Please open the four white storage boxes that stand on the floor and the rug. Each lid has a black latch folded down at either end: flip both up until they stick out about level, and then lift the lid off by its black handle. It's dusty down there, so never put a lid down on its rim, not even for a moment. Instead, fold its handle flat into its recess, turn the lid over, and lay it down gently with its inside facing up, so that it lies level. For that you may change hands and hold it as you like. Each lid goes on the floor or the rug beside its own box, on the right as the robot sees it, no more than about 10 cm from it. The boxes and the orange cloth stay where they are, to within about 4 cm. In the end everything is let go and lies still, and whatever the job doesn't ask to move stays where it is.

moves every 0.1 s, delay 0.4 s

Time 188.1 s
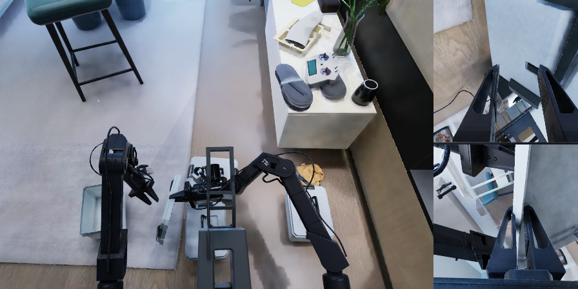C558 R451738342403522493523592469008 L433751342552574456584446508033

L495498502502502505500
L496498502502502504500
L496498501501501504500
L496498500500501504500
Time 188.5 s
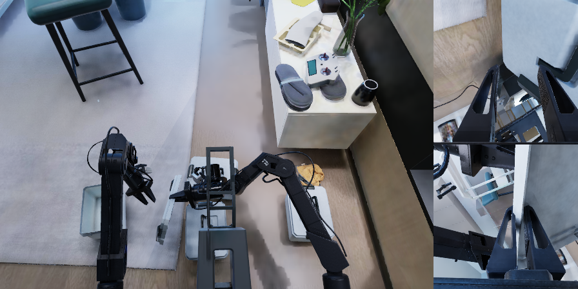C558 R451738342403522493523592469008 L429751342543578455589454505033

L496498500501502504500
L497498501501502503500
L498498501
L498499501500501503500
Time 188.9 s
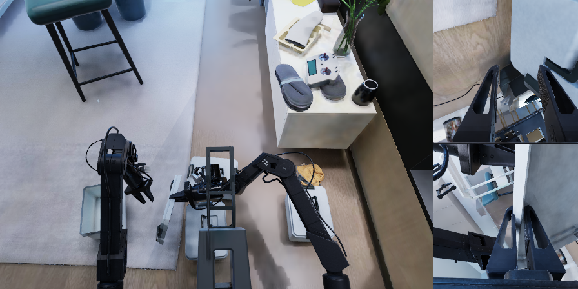C558 R451738342403522493523592469008 L427751343538581455591459503033

L497499501500501504500
L498498501501501503500
L497498502502501503500
L497498502501501503500
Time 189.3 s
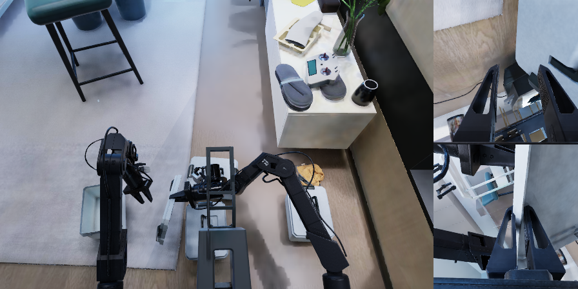C558 R451738342403522493523592469008 L426751342533583455593463502033

L497498501501501503500
L497498501501502503500
L497498501501502503500
L499499501
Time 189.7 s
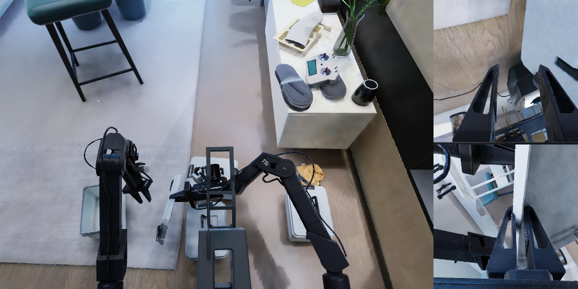C558 R451738342403522493523592469008 L425751343529584455594467500033

hold
hold
hold
hold
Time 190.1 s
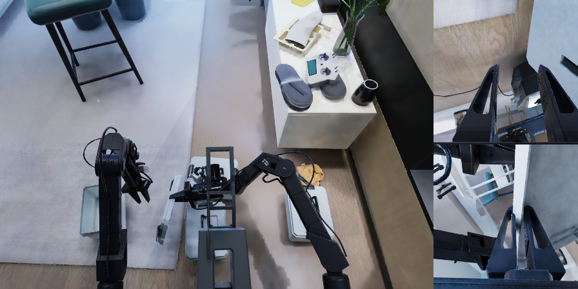C558 R451738342403522493523592469008 L423751343526585455596470499033

hold
hold
hold
hold
R500500500508498501493 L494500502500500502500
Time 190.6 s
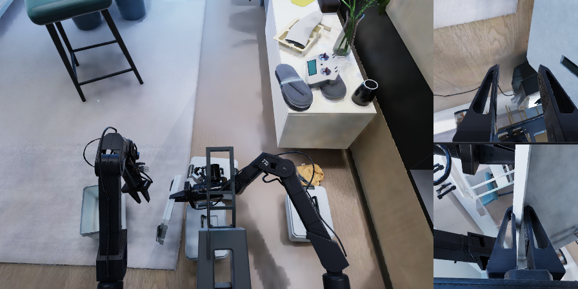C558 R451738342403522493523592469008 L423751343526586455596471498033

R500500500516497502493 L489499504500501504500
R500499500518496502493 L486500505500502505500
R500499500518496501493 L485500504500502505500
R500499500518496501493 L485501503500501505500
R499499499518496501493 L485500503500501505500
R499499499518496501493 L485500504500501505500
R500499499518496501493 L484500504500501506500
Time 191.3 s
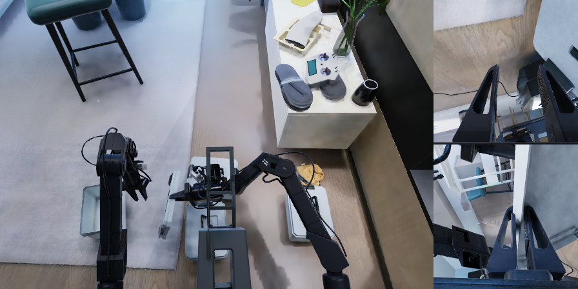C558 R451738342402521493522598495008 L419750345520588456597476496033

R500498499518496502493 L484501504499501506500
R499498500518496502493 L485501504499501505500
R499498500518496502493 L485501504500502505500
R500499500518496501493 L485500503500502505500
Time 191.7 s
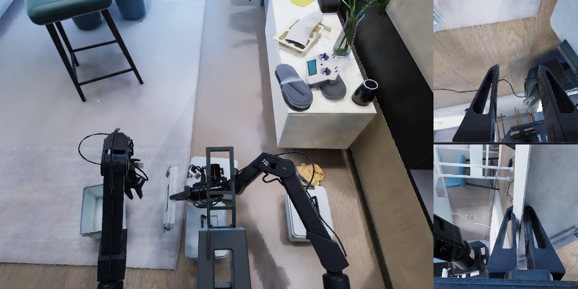C558 R451739342403522494520595523008 L414750347513589457598483494033

R500499499518495501493 L485500504500501505500
R499499499518495501493 L485500504499501505500
R499499499518496501493 L485500503499501505500
R500499500519496501493 L485500503500501505500
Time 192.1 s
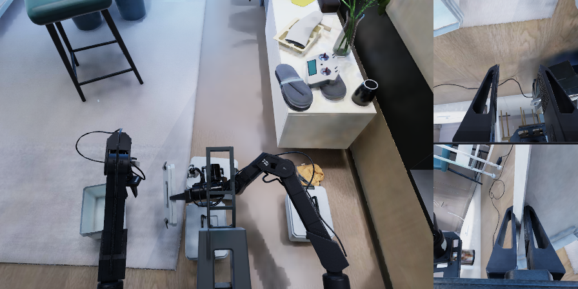C558 R451738342402521494515586549008 L408750349506590457599489491033

R500501500519496500493 L484500503500501505500
R499502500518496499493 L484501504500502506500
R499504501518496498493 L484501504500502506500
R499506500518495497493 L486501504500501505500
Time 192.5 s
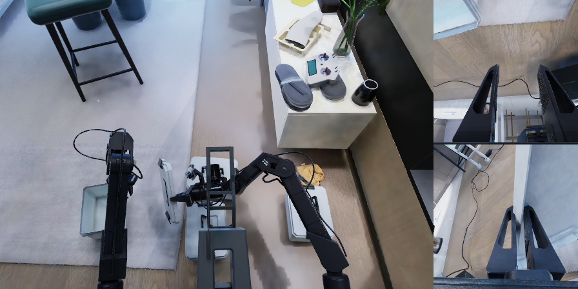C558 R451739342403522493510569572007 L403750350499590457599496489033

R499507501517495497493 L485501505500501505500
R499508501517495496493 L484501505500501505500
R500510501517495495493 L484500504500501505500
R500510501517495494493 L484500504500502505500
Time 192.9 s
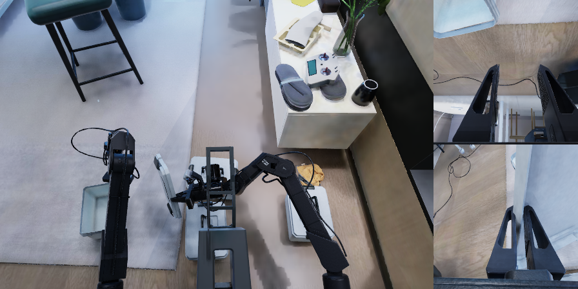C558 R451741342404527494507546589007 L397750352492590457599503487033

R500512502517494494493 L484500504500502505500
R499512502517494494493 L484501505500501505500
R499513502516494493493 L484501504500501505500
R499513501516493493493 L485501504500502505500
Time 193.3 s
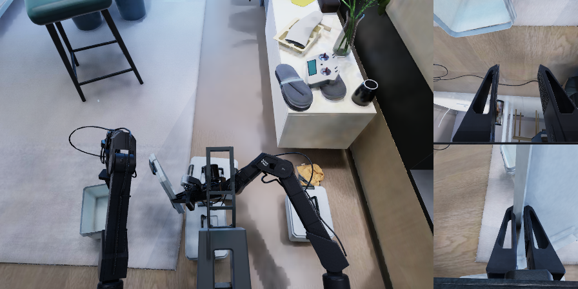C558 R452745342407535494502521598007 L392749354485590458598510485033

R499513502516492493493 L490500502500501503500
R499513502515492493493 L495501501
R500513502515492493493 L498501500
R500513502515492492493
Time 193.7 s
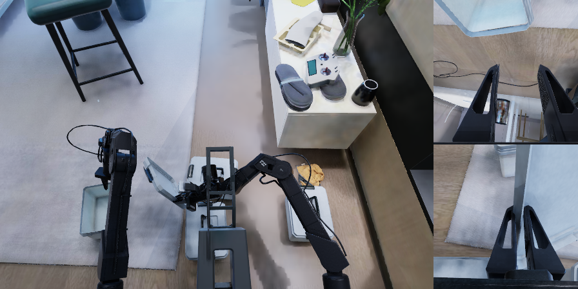C558 R452750343411545495493497600007 L386750355478588459597516483033

R500514502515491492493
R499512502513491493493
R499507501508495496493
R499507502508495497493
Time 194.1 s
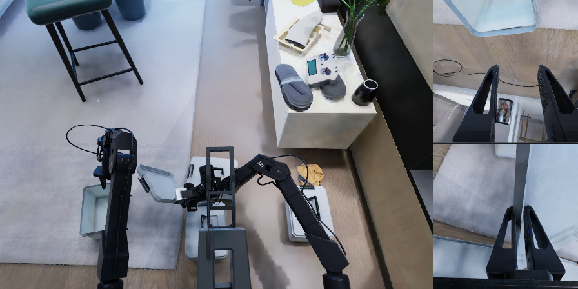C558 R452756343417556496479476595007 L385749356477588459597518483033

R499508501510493496493
R499509502509494495493
R499508501508494495493
R499507501508493496493
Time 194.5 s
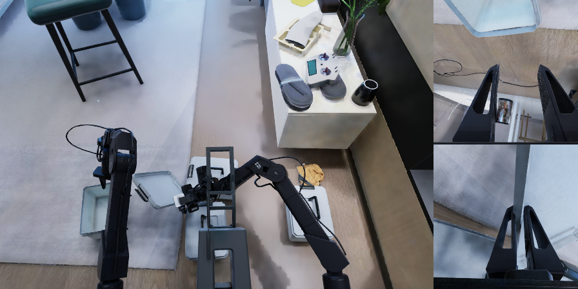C558 R452760344422562497467463587007 L385750356477588459597518483033

R500506501507493497493
R500504502505496497493
R500504502505496497493
R499504501506494498493
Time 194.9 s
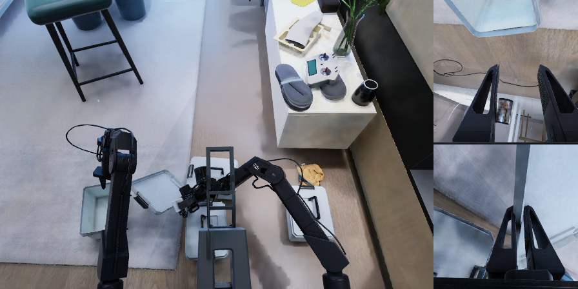C558 R452764344426568498456455578007 L385750356477588459597518483033

R499504500506494498493
R499504501506495497493
R500504501505496498493
R499503501504496499493
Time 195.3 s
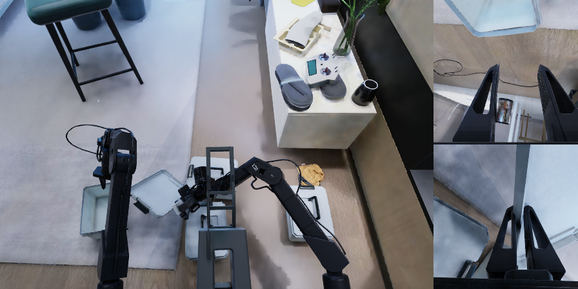C558 R452765344429570498449450570007 L385750356477588459597518483033

R500503501505495498493
R500503501505495498493
R499503501505495498493
R499503501505495498493
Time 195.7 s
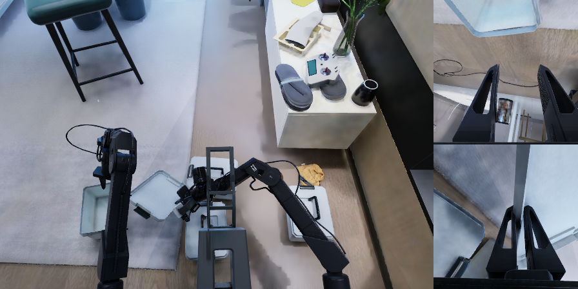C558 R452767344431573499443447562007 L385750356477588459597518483033

R499503501506494498493
R499503500507492498493
R499503501507492498493
R500502500505494499493
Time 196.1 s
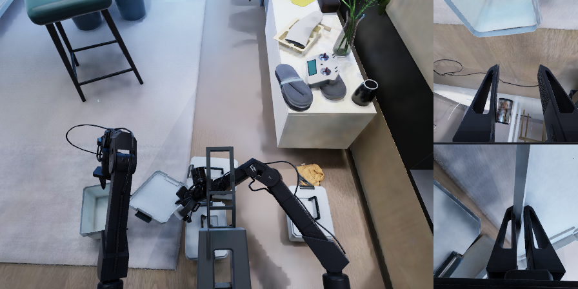C558 R452768345434575499436444553007 L385750356477588459597518483033

R500501501508492499493
R500502501511487499493
R499501500506492499493
hold
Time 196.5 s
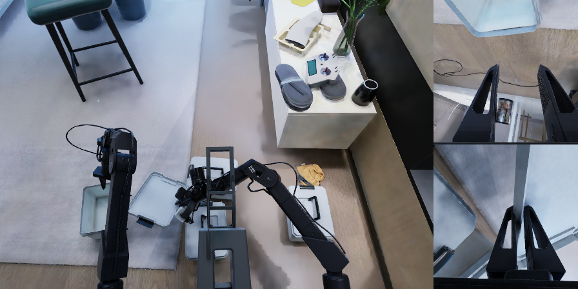C558 R452770345436576499430441541007 L385750356477588459597518483033

hold
hold
hold
hold
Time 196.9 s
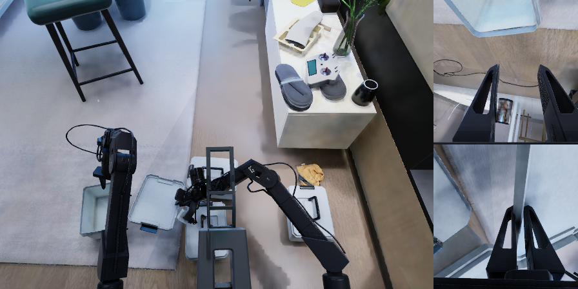C558 R452770345437577500425439526007 L385750356477588459597518483033

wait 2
L506500500
L520500501502498499500
L536499501503496497500
L544495501505496495500
L541492500505496495500
L528493499503498496500
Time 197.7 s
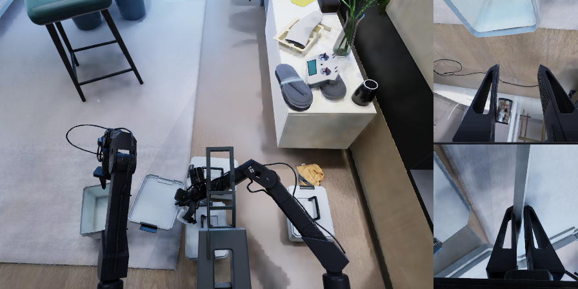C558 R452770345437577500425439527007 L387750355478588459597518485033

L514497500
L504499500
hold
hold
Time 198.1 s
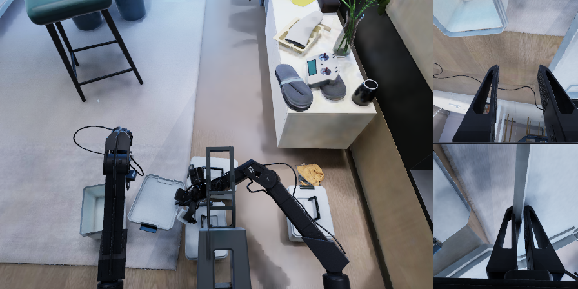C558 R452770345437577500425439527007 L402748356485591463599513492033

hold
L502500499
L506502498498500501500
L511504498496501501500
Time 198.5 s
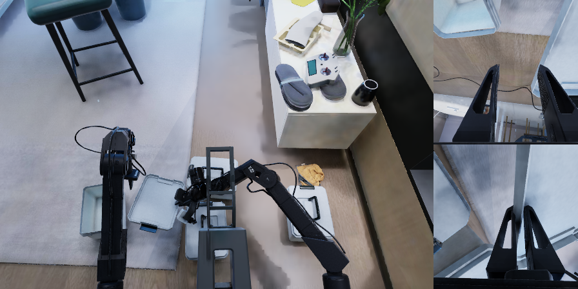C558 R452770345437577500425439527007 L403748356485592463599513492033

L517505498495503501500
L521505498496504500500
L524504500497506499500
L522503501498506500500
L519502502499505500500
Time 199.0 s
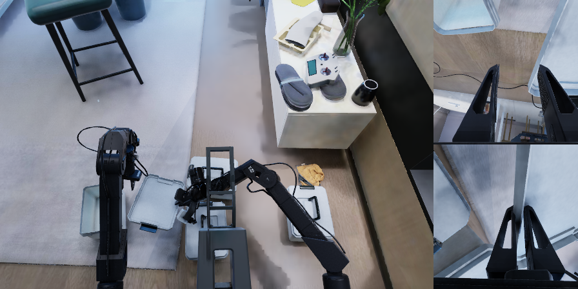C558 R452770345437577500425439527007 L406749355481590460598516490033

L513501501499504499500
L506500501
hold
hold
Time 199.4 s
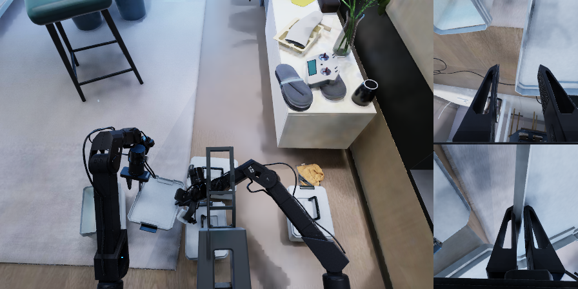C558 R452770345437577500425439527007 L413750356477588459597518484033

hold
hold
L499504498
L499509497
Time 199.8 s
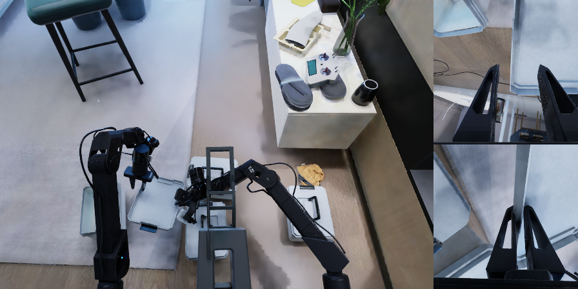C558 R452770345437577500425439527007 L415750356477588459597516482033

L498509496500501500500
L498509496
L498508496
L498508497501500501500
L498506497
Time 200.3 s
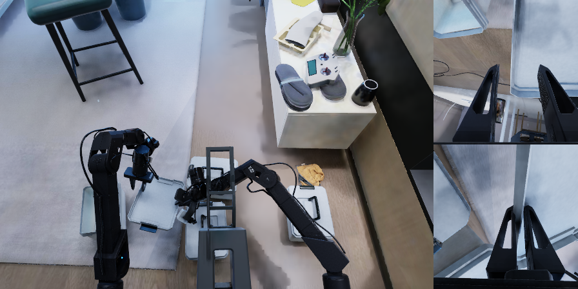C558 R452770345437577500425439527007 L414752355477588459597517481033

L499506497
L498505498
L498506498
L498505497
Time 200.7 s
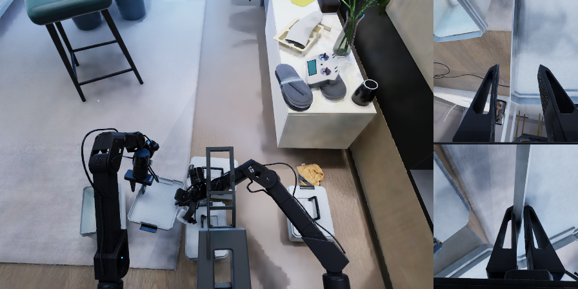C558 R452770345437577500425439527007 L414755354477588460597517481033

L499505497
L499505497
L499505498
L499504498
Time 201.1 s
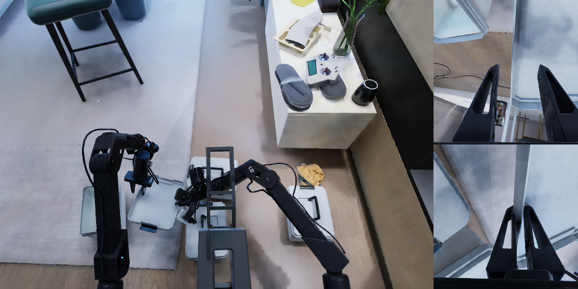C558 R452770345437577500425439527007 L413757353476588460596518480033

L498504498
L498504498
L499504498
L499504498
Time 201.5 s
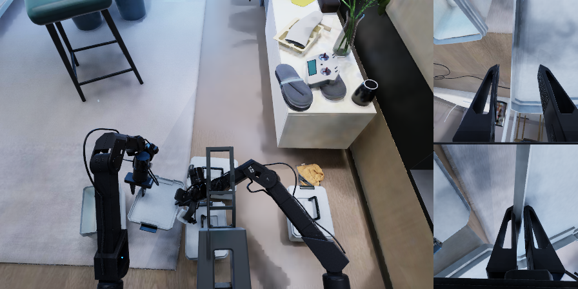C558 R452770345437577500425439527007 L413758353476588460596518480033

L499504498
L499504498
L499504498
L499504498
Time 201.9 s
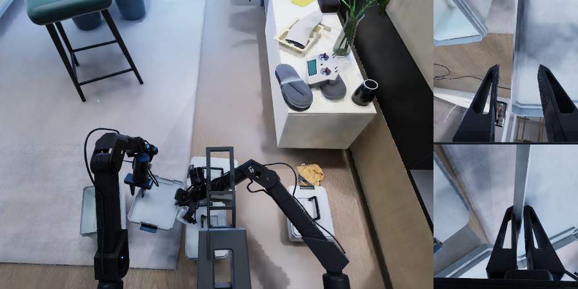C558 R452770345437577500425439527007 L413759352476588460596518480033

L499503498
L499502499500501500467
L500501499500501499467
L500501499500500500481
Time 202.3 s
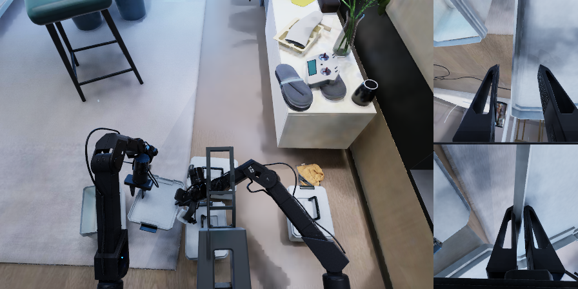C558 R452770345437577500425439527007 L412761352476588460596518480033

hold
hold
hold
hold
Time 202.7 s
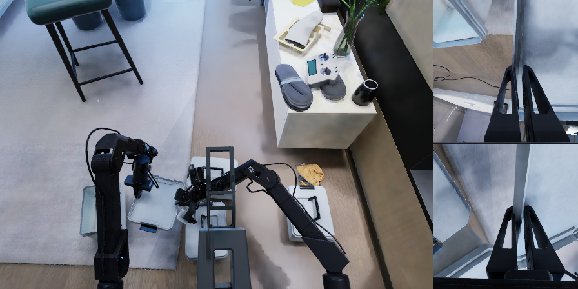C558 R452770345437577499425439527007 L412761351476588460596517480004

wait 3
R500500500500500500524
R500500500500500500524
R500500500501500500518
R501501501
R502502500
R502502500
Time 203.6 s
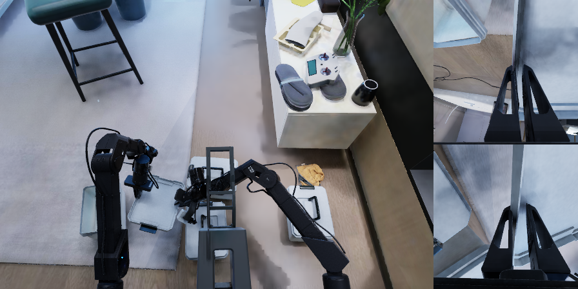C558 R452770344436577499426439527028 L412761351475588460596518480004

R501502500
R505497499
R508492500
R510489499
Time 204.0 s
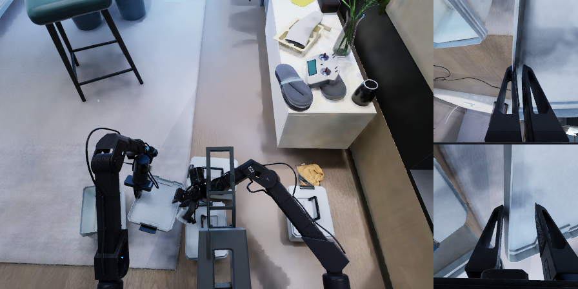C558 R452769345436577500426438527030 L412761351475588460596518480003

R510486502
R510486501
R510487499
R506492500
R502496500
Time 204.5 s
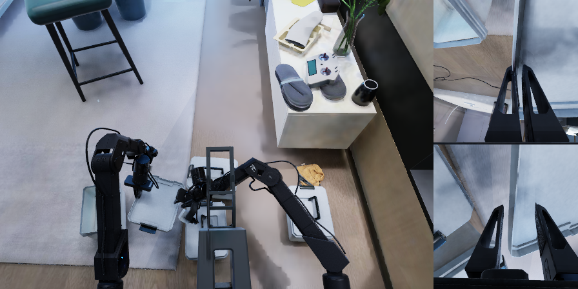C558 R455767345437577500425439526030 L412761351475588460596518480003

hold
hold
hold
L498504503501498499498
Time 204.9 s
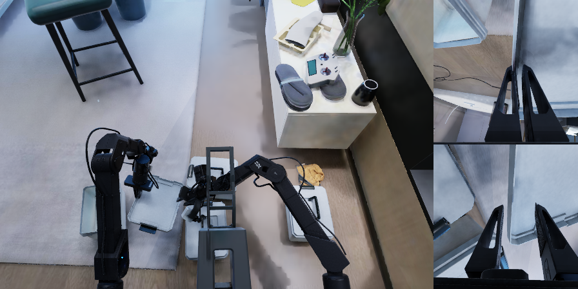C558 R457764345436577500425439526030 L412761351475588460596518480003

L494514511506495498498
L486524522512492498498
L479528529516492499498
L475524528515494500498
L480515519511497500498
L489506508505499500498
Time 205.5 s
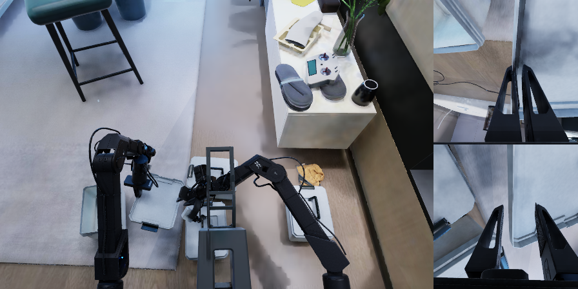C558 R457764345436577500425439526030 L411766356481592466598515488003

L497501501
hold
hold
hold
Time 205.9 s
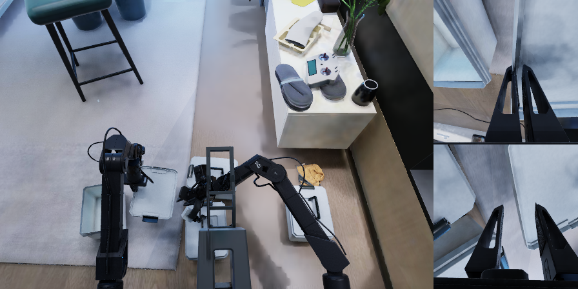C558 R457763345436577500425439526030 L404773364483596479599516496003

L500512500500501498498
L501540497500501494498
L500571489499501489498
L498588477498501487498
L495582470498500488498
L496556475498500492498
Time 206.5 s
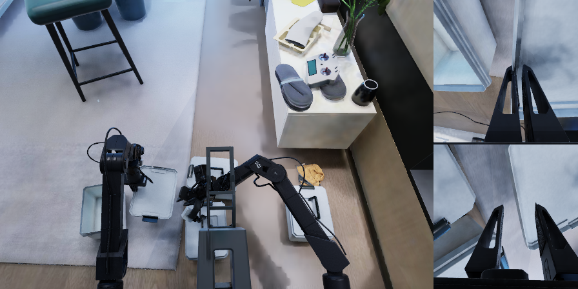C558 R457763345436577500425439526030 L404778365487598482599512495003

L496524488
L499504501
L500498506
L500499505
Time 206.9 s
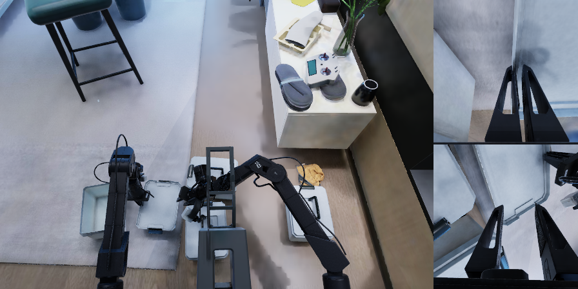C558 R457763345436577500425439526030 L404808355503598478600495494003

L500499503
L500499502
hold
hold
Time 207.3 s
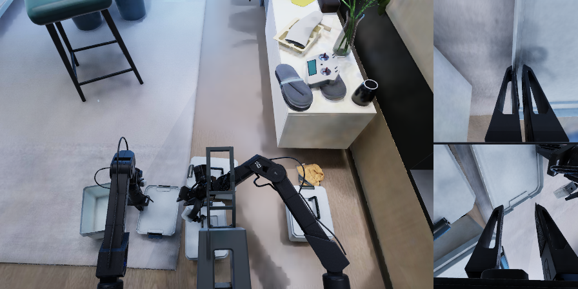C558 R457763345436577500425439526030 L404810354504598479600495494003

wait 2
L500505500
L500510500
L501513500
L501513497
L500510498
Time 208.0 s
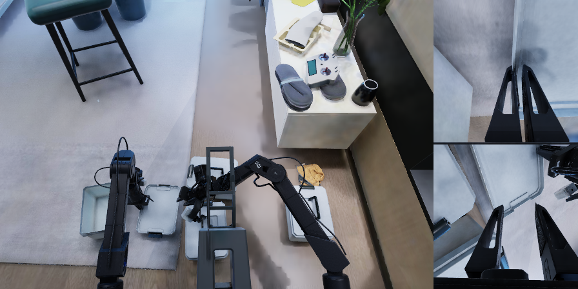C558 R457763345436577500425439526030 L404809355504598480600495493003

L501507499
L502506499
L502506499
L502506499
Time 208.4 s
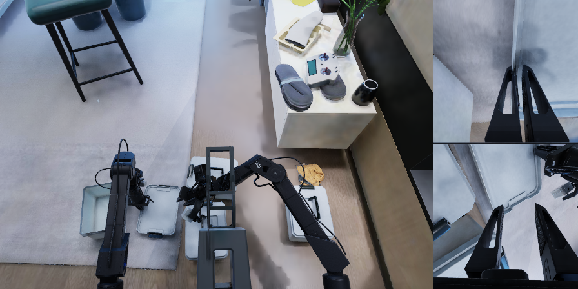C558 R457763345436577500425439526030 L403813355504598480600495493003

L501507498
L501505498
L501504498
L501504498499500500522
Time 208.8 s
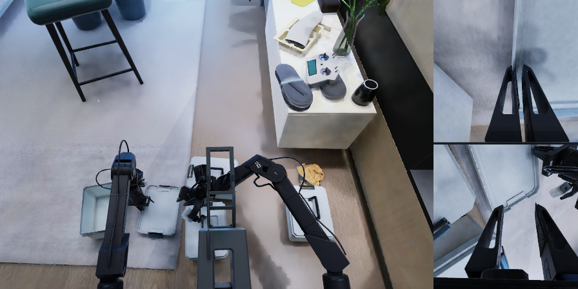C558 R457763345436577500425439526030 L403815356504598480600494493003

L501503498499500500522
L501503498499500500515
L501502498
L501502498
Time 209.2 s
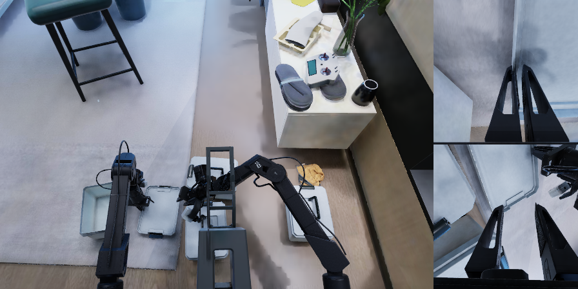C558 R457763345436577500425439526030 L403815356504598480600494493009

L501501498
hold
L500495499
L500489499
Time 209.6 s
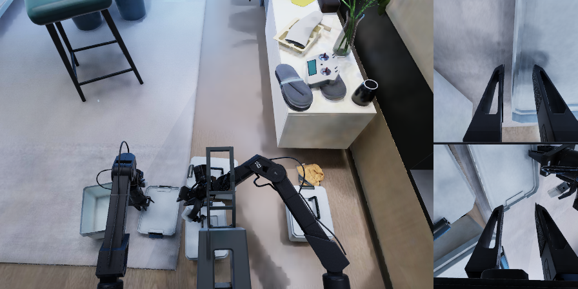C558 R457763345436577500425439526030 L403816356504598480600494493023

L499486500
L499484502
L499485501501500500519
L499485500500500500520
L499485500500500500511
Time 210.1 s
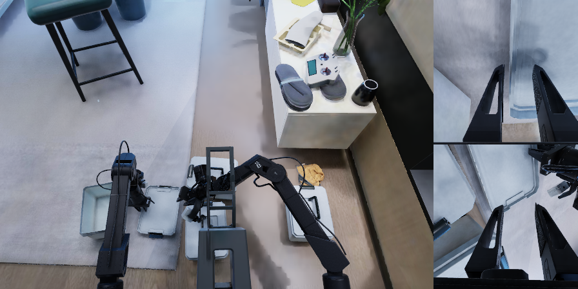C558 R457763345436577500425439526030 L404814355504598479600494493023

L499484501
L499489501
L499495501
hold
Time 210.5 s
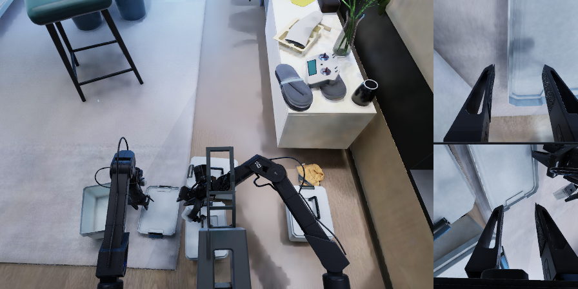C558 R457763345436577500425439526030 L404808355504598479600494493042

hold
hold
hold
hold
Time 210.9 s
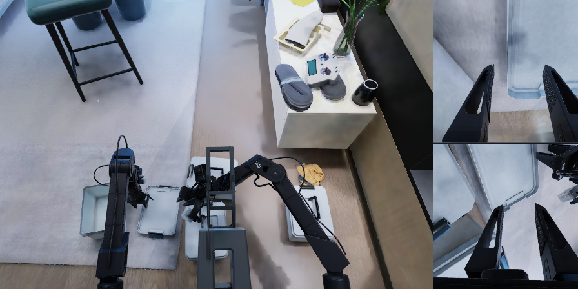C558 R457763345436577500425439526030 L404806356504598480600494493042

hold
R501501502500500501500
R504502507499501503500
R510503515499502505500
R517505524500503506500
R523504530501504508500
R528501534502504511500
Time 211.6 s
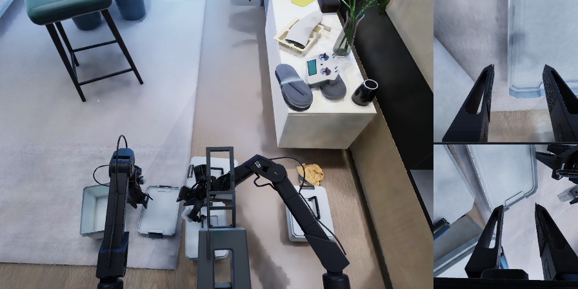C558 R457763345434575499427437526030 L404806356504598480600494493042

R533499537504504512500
R538496539505504512500
R542491538506504512500
R544486536507503513500
